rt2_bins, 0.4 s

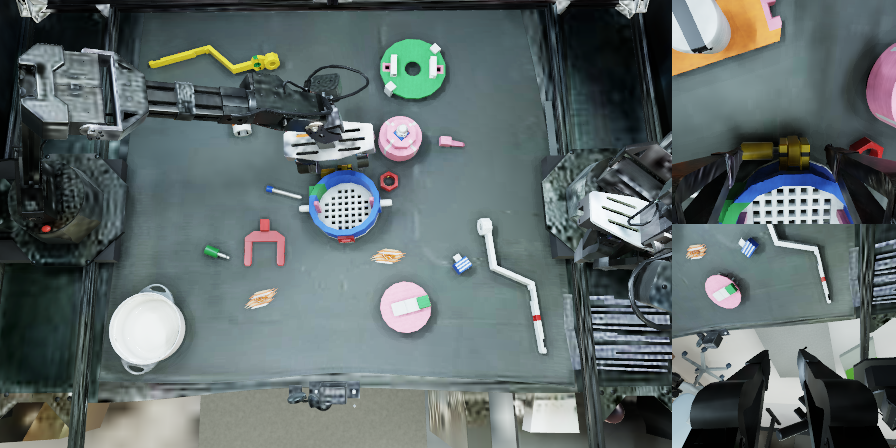R -137 -334 270, -27 26 -93, -29 -94 -18, 21. L 77 -9 31, 0 -19 -98, 3 -98 19, 67. Camera -264 -1 990, 24 0 -97, -1 -100 0

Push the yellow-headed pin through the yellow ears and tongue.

0 128 128 127 128 127 129 175 128 127 128 127 127 128 159
